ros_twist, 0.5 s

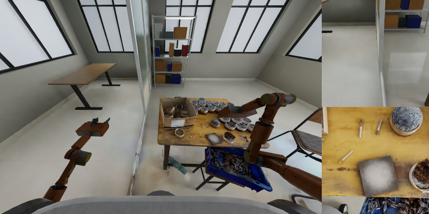R 567 -456 253, 47 0 -88, 0 -100 -1, 84. L 590 446 205, 99 -2 -16, -2 -100 -1, 84. Base. Camera 116 0 719, 77 0 -64, 0 -100 0

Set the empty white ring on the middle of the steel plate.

right_twist: {linear: {x: 0.000, y: 0.000, z: 0.000}, angular: {x: 0.00, y: 0.00, z: 0.00}}
right_gripper: {position: 0.084}
left_twist: {linear: {x: 0.000, y: 0.000, z: 0.000}, angular: {x: 0.00, y: 0.00, z: 0.00}}
left_gripper: {position: 0.084}
cmd_vel: {linear: {x: 0.045, y: 0.019}, angular: {z: 0.066}}
